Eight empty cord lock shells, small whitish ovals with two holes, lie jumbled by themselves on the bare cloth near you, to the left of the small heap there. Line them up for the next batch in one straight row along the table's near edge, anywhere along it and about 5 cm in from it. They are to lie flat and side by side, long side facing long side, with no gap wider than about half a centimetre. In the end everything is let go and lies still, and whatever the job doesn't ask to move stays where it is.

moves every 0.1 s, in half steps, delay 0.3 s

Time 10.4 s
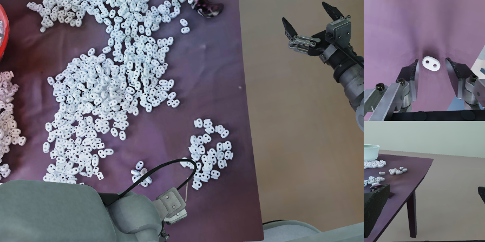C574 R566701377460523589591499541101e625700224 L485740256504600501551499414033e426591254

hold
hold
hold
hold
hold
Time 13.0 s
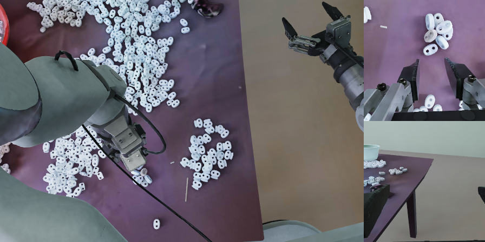C574 R566701377460523589591499541101e625700224 L472731294510599486418501443029e450574275

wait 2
L504518497500502500500
L508536493501504498500
L508538493
L505530496
L502520501
L501514503
L502506501
L505502496
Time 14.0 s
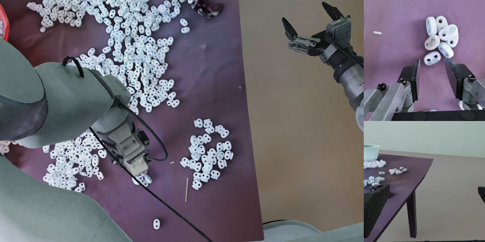C574 R566701377460523589591499541101e625700224 L473738292511598486417501444029e450579277

L506500494
L505500496
L502500501502500501479
L501498503502500501479
L502498501500502500485
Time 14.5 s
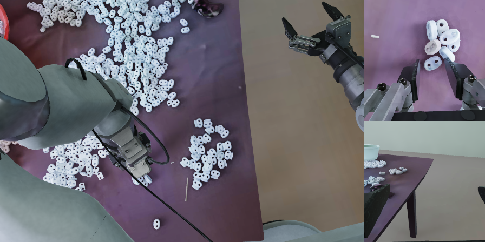C574 R566701377460523589591499541101e625700224 L474740291511598486417501444029e449580278

L501498503500502500489
L501498503500500500489
L498500503502500501489
L499500502
hold
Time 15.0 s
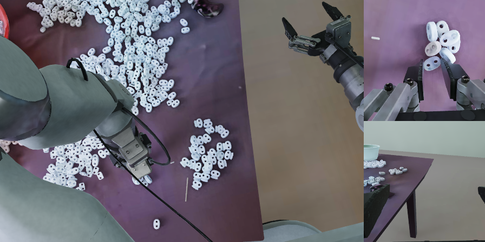C574 R566701377460523589591499541101e625700224 L474740291511598486417501445020e450580278

hold
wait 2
L499482502
L498464503
L501460478500486500490
L506466448498472499490
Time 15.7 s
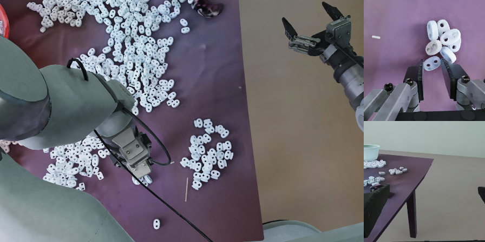C574 R566701377460523589591499541101e625700224 L474739291510599487417501445020e449579277

L511478407497458501490
L514486389497448501490e437490416
L522502370497444498490e424512411
L526514375497442496490
L524522396497454496490
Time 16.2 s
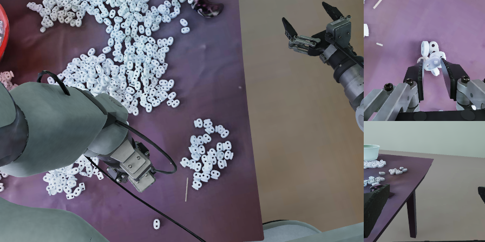C574 R566701377460523589591499541101e625700224 L475732281512599490432501427020e445573268

L516524417497466498490
L509516455498484499490
L506506476e486512488
L500502496e493506492
hold
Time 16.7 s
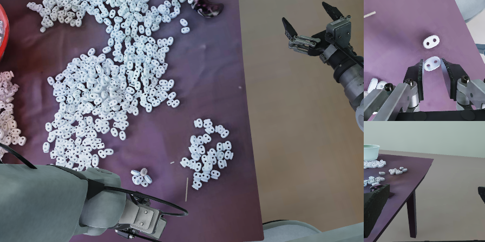C574 R566701377460523589591499541101e625700224 L479735258516599496465502406020e431578253

hold
hold
L501510498498500499507
L501522498
L501520498
L500514500
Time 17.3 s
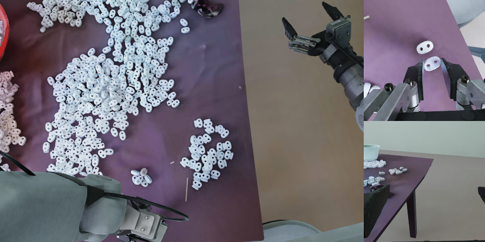C574 R566701377460523589591499541101e625700224 L480736257516599495466501406020e430579252

L503506502
L508504502
L508502502
L507502499
L503502499500500500515
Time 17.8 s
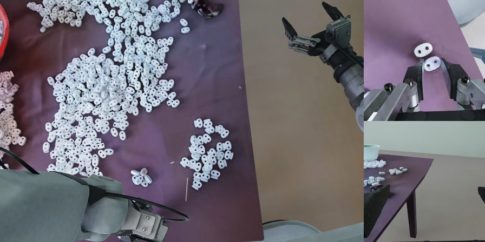C574 R566701377460523589591499541101e625700224 L480739256517598495465501406021e429583254

L502502501500500500515
L502500501500500500511
hold
hold
hold
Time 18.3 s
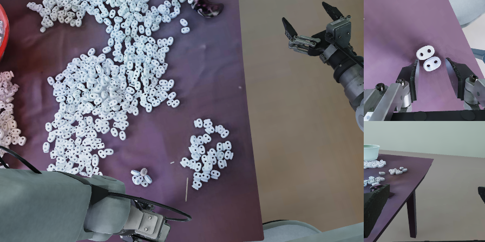C574 R566701377460523589591499541101e625700224 L481740256517598495466501406033e429583254

L500486500
L497472501
L495462513503480502488
L493460526507458504488
L491466541514436503491
L489472553518420505500e455526381
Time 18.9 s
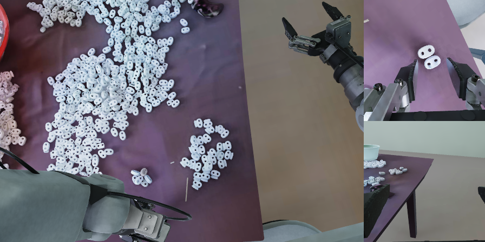C574 R566701377460523589591499541101e625700224 L481736257516599496468501405033e429581251

L490482554518414505500e449560387
L496490557519414504500
L496496557519416504500
L499498555519416504500e474598485
L500498541515434502500e489556535
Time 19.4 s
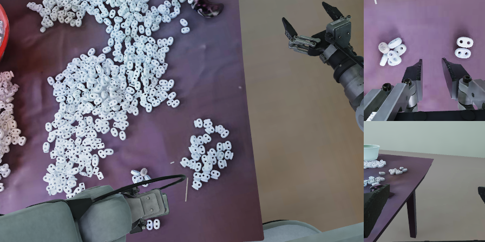C574 R566701377460523589591499541101e625700224 L476730268506599516532513406023e421585229

L501500531512450502500
L504502514506476501500
L508502502e503500520
Le503494511
hold
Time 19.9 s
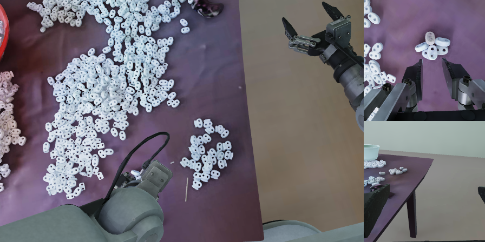C574 R566701377460523589591499541101e625700224 L474730279488595528578526443023e415603226

hold
hold
L498504503498514495500
L497508505497528489500
L484512505499528490500e510446483
L481512505499528490500e519428520
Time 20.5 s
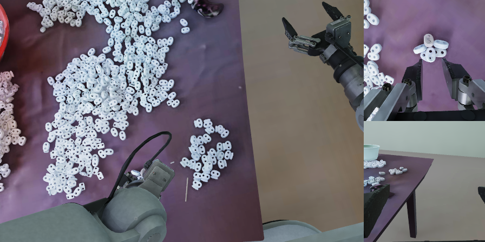C574 R566701377460523589591499541101e625700224 L476730279491595528577525442023e416602228

L480518503497518496500
L482524508
L497524505e507496552
L500520504e512490557
L497516501
